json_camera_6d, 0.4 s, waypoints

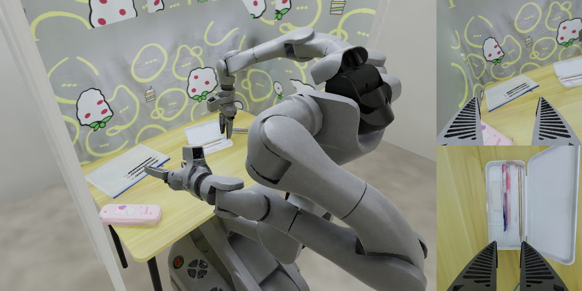R 37 -59 1349, 0 83 56, -49 -49 72, 49. L -174 70 891, -59 -13 79, 81 -7 59, 119. Camera 765, 0 -83 -56
{"right": {"position": [0.037, -0.059, 1.349], "rotation": [-0.871, 0.276, -0.406, -0.491, -0.491, 0.720], "gripper": 0.049}, "left": {"position": [-0.174, 0.070, 0.891], "rotation": [0.026, -0.989, -0.148, 0.806, -0.067, 0.589], "gripper": 0.119}}

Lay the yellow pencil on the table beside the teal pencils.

{"right": {"position": [0.029, -0.046, 1.351], "rotation": [-0.862, 0.285, -0.419, -0.506, -0.485, 0.713], "gripper": 0.049}, "left": {"position": [-0.174, 0.070, 0.891], "rotation": [0.026, -0.989, -0.147, 0.806, -0.067, 0.589], "gripper": 0.119}}
